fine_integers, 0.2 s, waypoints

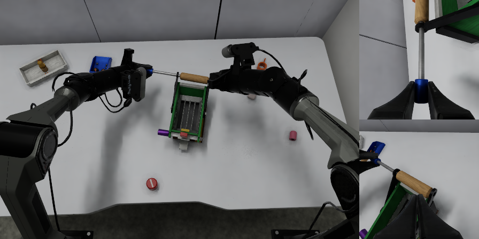R 431 -91 175, 54 54 -65, 38 -84 -38, 0. L 491 102 115, 52 -67 -53, -62 12 -77, 17. Camera 9 2 853, 40 0 -92, -1 -100 -1
43081,-9105,17481,-24419,-3223,-9083,0,49086,10155,11529,-13757,22641,-14609,1679

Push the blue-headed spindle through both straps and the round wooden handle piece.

43067,-10379,16848,-24719,-5325,-10228,0,49090,10154,11534,-13741,22637,-14612,0
